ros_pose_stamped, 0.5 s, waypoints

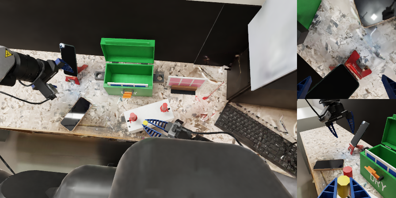R 214 29 242, 39 89 -22, 90 -42 -10, 16. L 391 404 143, 17 -31 -93, -61 71 -35, 98. Camera 125 17 914, 26 2 -97, 8 -100 0
right_pose: {position: {x: 0.2135, y: 0.0292, z: 0.2420}, orientation: {x: -0.677, y: -0.391, z: -0.503, w: 0.367}}
right_gripper: {position: 0.0157}
left_pose: {position: {x: 0.3910, y: 0.4043, z: 0.1433}, orientation: {x: -0.334, y: 0.925, z: -0.179, w: 0.030}}
left_gripper: {position: 0.0980}

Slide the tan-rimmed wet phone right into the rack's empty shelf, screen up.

right_pose: {position: {x: 0.2135, y: 0.0292, z: 0.2421}, orientation: {x: -0.677, y: -0.391, z: -0.503, w: 0.367}}
right_gripper: {position: 0.0000}
left_pose: {position: {x: 0.3313, y: 0.4096, z: 0.1116}, orientation: {x: -0.545, y: 0.780, z: -0.307, w: -0.026}}
left_gripper: {position: 0.1009}
